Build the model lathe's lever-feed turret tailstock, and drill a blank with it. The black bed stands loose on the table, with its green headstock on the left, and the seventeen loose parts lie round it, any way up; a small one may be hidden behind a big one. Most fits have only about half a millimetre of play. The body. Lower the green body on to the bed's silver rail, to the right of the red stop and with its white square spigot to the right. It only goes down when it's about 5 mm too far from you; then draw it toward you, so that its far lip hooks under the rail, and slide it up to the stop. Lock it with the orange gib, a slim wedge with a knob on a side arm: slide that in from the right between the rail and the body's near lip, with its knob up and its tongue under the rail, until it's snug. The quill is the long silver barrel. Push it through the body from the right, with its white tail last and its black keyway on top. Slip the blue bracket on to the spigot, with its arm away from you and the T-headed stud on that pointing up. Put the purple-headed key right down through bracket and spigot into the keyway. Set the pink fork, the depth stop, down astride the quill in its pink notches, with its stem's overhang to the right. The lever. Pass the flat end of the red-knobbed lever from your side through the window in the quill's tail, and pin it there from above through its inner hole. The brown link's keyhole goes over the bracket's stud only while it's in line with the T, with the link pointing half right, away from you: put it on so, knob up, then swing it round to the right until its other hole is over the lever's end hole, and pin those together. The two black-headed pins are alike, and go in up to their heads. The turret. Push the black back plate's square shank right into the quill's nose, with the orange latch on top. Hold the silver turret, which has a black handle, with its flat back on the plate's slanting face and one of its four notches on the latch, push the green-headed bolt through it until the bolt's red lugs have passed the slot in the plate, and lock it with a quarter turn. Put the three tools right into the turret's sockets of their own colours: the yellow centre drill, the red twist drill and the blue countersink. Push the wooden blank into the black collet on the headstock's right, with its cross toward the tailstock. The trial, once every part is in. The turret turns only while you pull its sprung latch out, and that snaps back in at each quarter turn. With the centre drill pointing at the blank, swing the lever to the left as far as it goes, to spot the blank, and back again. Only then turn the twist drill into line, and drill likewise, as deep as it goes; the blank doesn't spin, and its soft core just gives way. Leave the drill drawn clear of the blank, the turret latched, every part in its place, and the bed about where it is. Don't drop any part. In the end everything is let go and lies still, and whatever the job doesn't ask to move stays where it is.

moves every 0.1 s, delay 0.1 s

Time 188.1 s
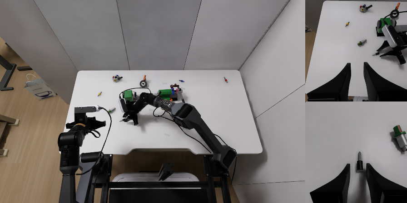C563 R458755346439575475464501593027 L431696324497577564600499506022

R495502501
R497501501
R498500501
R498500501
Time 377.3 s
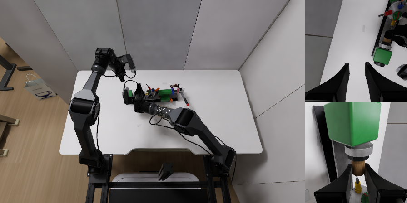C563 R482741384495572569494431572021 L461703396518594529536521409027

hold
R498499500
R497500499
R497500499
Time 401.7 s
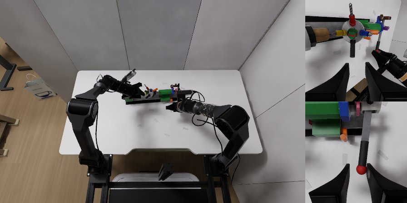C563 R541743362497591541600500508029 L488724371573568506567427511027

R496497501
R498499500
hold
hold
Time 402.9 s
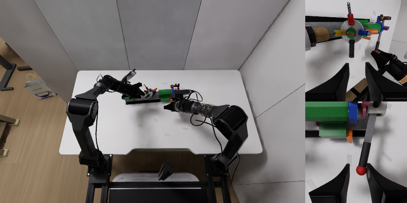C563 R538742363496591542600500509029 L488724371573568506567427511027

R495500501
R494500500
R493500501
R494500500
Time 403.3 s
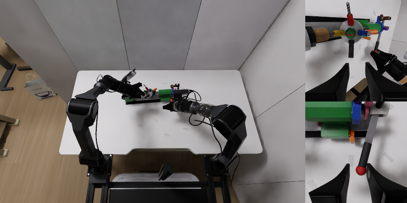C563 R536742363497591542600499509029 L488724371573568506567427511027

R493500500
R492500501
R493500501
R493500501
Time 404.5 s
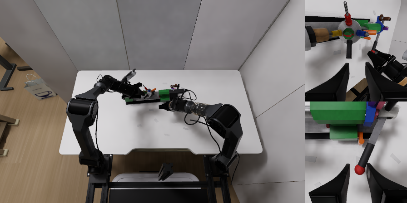C563 R531743364499591541600498508029 L488724371573568506567427511027

R496499501
R496498501
R496499501
R496499501
R497499501
R497499500
R497499501
R497499500
R497499500
R497499501
R498499500
R498499500
R498499500
R498499500
R498499500
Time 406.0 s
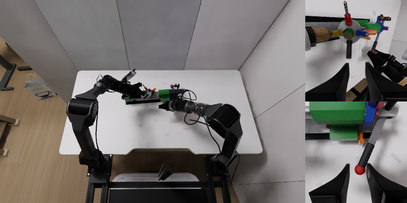C563 R531743364499591541600498507029 L488724371573568506567427511027

R498499500
R498499500
R498499500
R500500500
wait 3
R504500499
R509500499
R517500499
R525500498
R536501498
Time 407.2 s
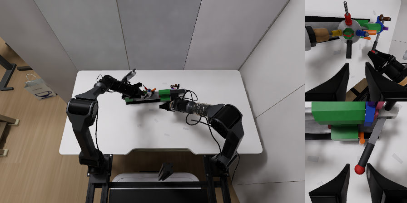C563 R531742363494590542600503509029 L488724371573568506567427511027

R546504497499501496500
R554506497498502494500
R557508496497503493500
R557507498497503493500
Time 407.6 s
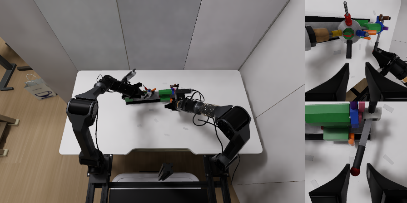C563 R539741364490589544599506511029 L488724371573568506567427511027

R556507499497503493500
R552508500496503494500
R548508499496503494500
R541508498495503494500
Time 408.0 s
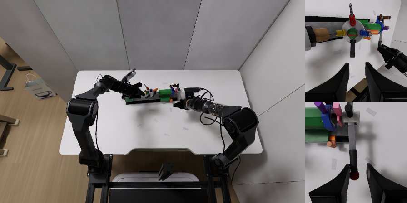C563 R551740367491589545599505512029 L488724371573568506567427511027

R536508496495504494500
R528509494495504495500
R521509492495504495500
R518509491495504495500
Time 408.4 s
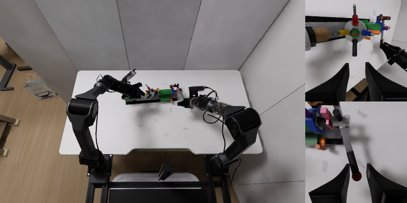C563 R556740368491589546599504512029 L488724371573568506567427511027

R518509490495504495500
R518509490495504495500
R518509490494503495500
R517509490494503495500
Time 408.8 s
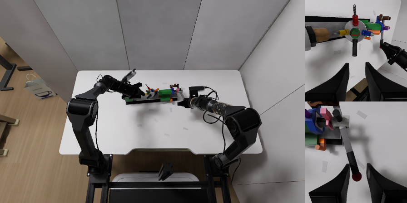C563 R556740369491588546599504512029 L488724371573568506567427511027

R516508490495503496500
R512506492496503497500
R509504495497502497500
R506503497498501498500
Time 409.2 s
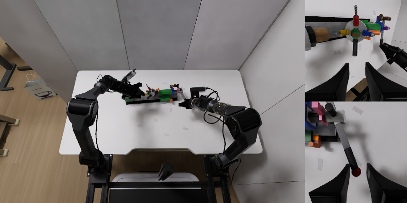C563 R558741367494590544599502510029 L488724371573568506567427511027

R504502498
R503502498
R503502499
R502502499
R502501499
R502501499
R501501499
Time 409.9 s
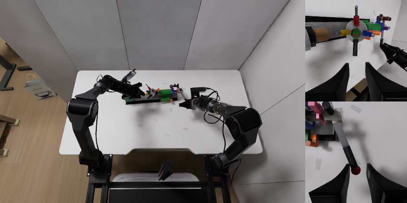C563 R559742367495590543600501509029 L488724371573568506567427511027

hold
R501493496
R501486492
R491476495499501504500
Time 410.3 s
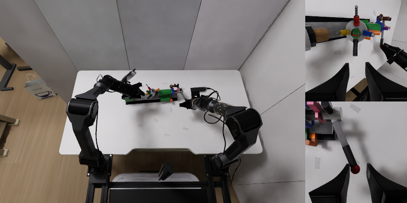C563 R560741366496591542600500509029 L488724371573568506567427511027

R477469502500501509500
R457464515499501517500
R440459528500500524500
R429458535500499530500
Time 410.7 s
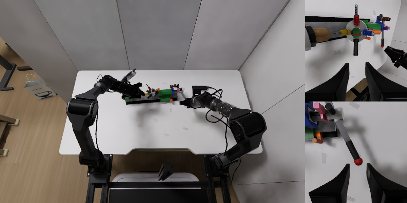C563 R557734365491593536600508503029 L488724371573568506567427511027

R426461535498498533500
R427464534498496535500
R429464535499496536500
R438470533502496533500
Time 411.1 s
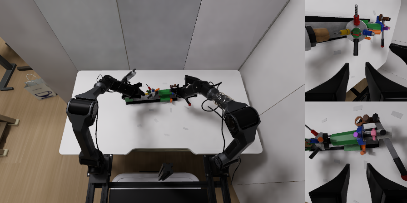C563 R534724373458586528590543502029 L488724371573568506567427511027

R446477531503497530500
R464493523504498519500
R478507517505500510500
R486509513505501504500
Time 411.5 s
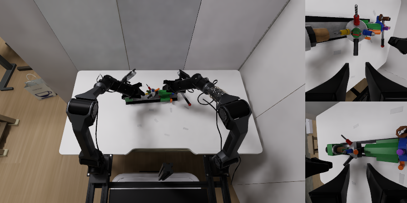C563 R519721380434571524574568503029 L488724371573568506567427511027

R489507512505501501500
R492502510505502500500
R495498509505502499500
R495496509505502499500
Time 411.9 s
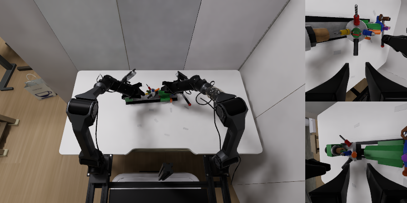C563 R517725381432569524572570504029 L488724371573568506567427511027

R495496507504502499500
R495496507504502499500
R495496507504502499500
R495496506504501500500
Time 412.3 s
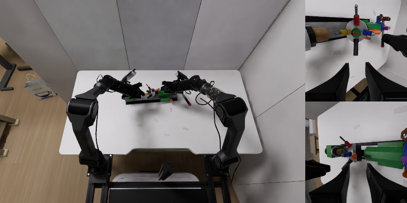C563 R517725382432569525572569504029 L488724371573568506567427511027

R497496505
R498497503
R499498502
hold
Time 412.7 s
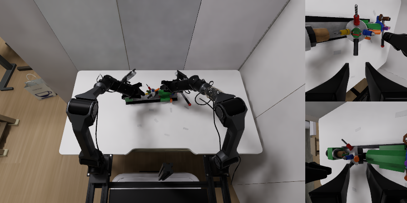C563 R516724383432568528572569505029 L488724371573568506567427511027

hold
hold
hold
R497503500 L502502500501500500500
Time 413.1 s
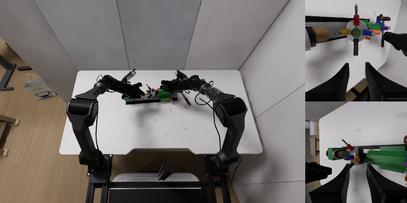C563 R516724383432568528572569506029 L488724371573568506567427511027

R495505501502500500500 L504505499
R490509503503500500492 L508509499503500500493
R487512504504500500492 L512512498503500500493
R488513504 L515515498504500500494
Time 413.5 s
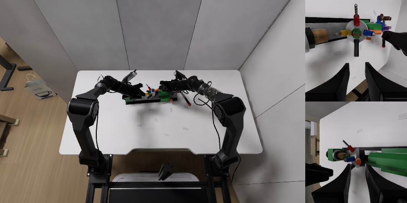C563 R514725384432567529572569508023 L489726371573568507568427508025

R490511504 L517517499504500500500
R493507504 L517517500
R495504503 L516515501
R498501502 L513511501
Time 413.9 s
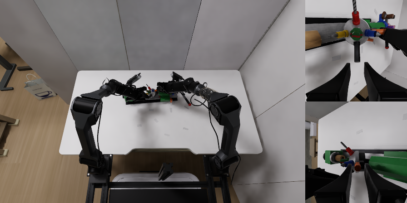C563 R511729385432567531572569508022 L494730371572568509568427505023

L510509501
L507506501
L506504502
L504501502
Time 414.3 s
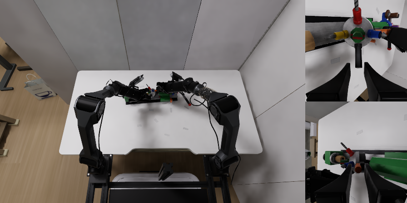C563 R510729386432567531572569508022 L497734371572569508568427505023

L502500501
L502498502
L502498502
L502498502
L501498502
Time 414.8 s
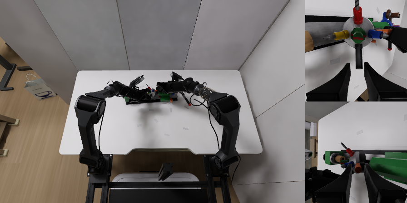C563 R510729386432567531572569509022 L498735371572569509568427505023

hold
hold
hold
R500500500500500500478 L500500500500500500477
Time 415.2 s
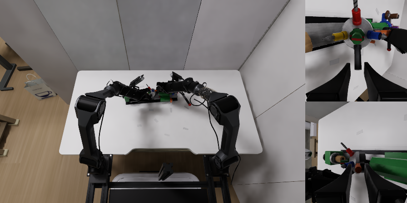C563 R510729386432567531572569509022 L498734371573568509568427505023

R500500500500500500478 L500500500500500500477
R500500500500500500490 L500500500500500500489
R500500500500500500490 L500500500500500500490
R500500500500500500490 L500500500500500500490
R502499500
R504497500
R505496500
R506495500 L501500500
R505495500
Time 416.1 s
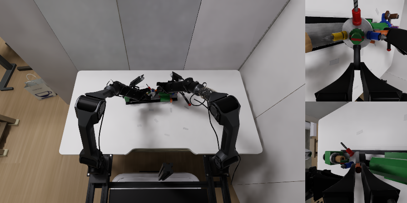C563 R510729386432567531572569509010 L498734371573568509568427505011

R504495500
R504496500
R504496500
R504496500
R504496500
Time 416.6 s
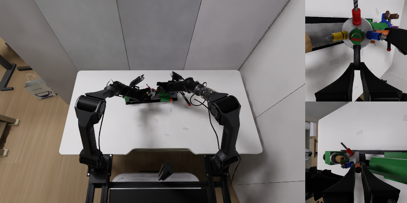C563 R510729386432567531572569509010 L498734371573568509568427505011

R503497499
R502498499
hold
hold
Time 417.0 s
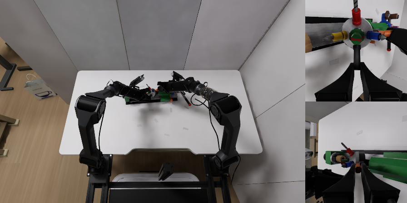C563 R511728386432567531572569509010 L498734371573568509568427505011

hold
L502498500496498501490
L503496500492496502490
L504494500490495503490
L505494500488492502490
L505494501486489501490
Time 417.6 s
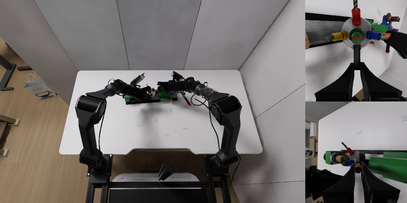C563 R511728386432567531572569508010 L499733371571570507569429515011

L505495501489490500490
L505496501489489500490
L505496501488488500490
L504496501490490500490
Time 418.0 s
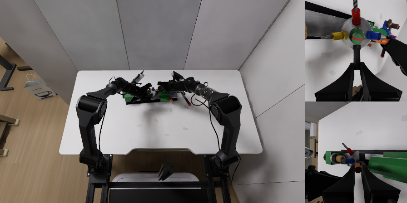C563 R511728386432567531572569508010 L501731372571570506565432533011

L504496502489489500490
L505496503488489500490
L504496502490490500490
L504496503489490500490
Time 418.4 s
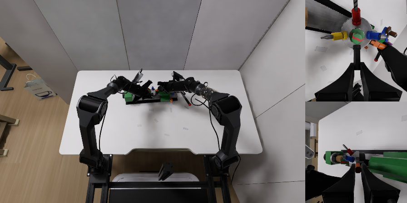C563 R511728386432567531572569508010 L502729373571571506559437551011

L504496504488489499490
L503497503490490499490
L503497504489490499490
L503497504488489500490
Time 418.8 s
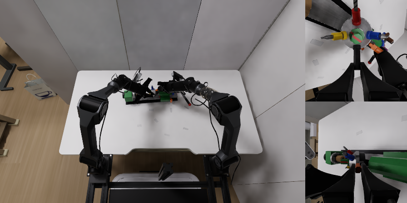C563 R511728386432567531572569508010 L503728374571570506551443564011

L503497504489490500490
L503498504489489500490
L503498505488488500490
L502498504490490500490
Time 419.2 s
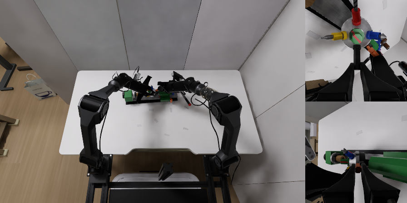C563 R511728386432567531572569508010 L505727376571571506540453578011

L502498505489490499490
L502498506488489499490
L501498505489491500490
L501499506489490500490
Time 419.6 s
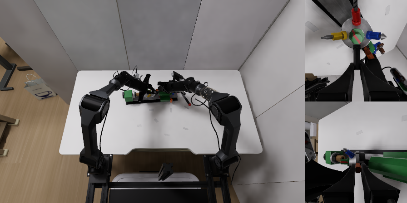C563 R511728386432567531572569508010 L506726378571570506529463588011

L501499507488488499490
L501499506489490499490
L500499507488489499490
L500499507487488499490
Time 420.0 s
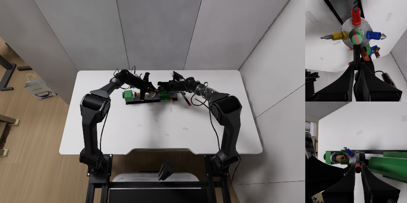C563 R511728386432567531572569508010 L506725380571570506517475595011

L500500506489489500490
L500500507489489500490
L500500507488488499490
L499501506489490500490
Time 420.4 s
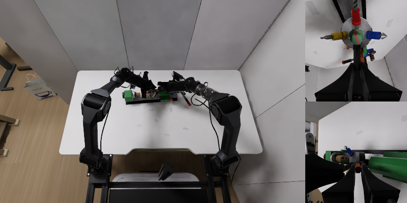C563 R511728386432567531572569508010 L506725382571571506506486599011

R498501500 L499501506490491500490
R497502500 L499501505491492500490
R496503500 L499501503494494500490
R495505500 L499501502497497500490
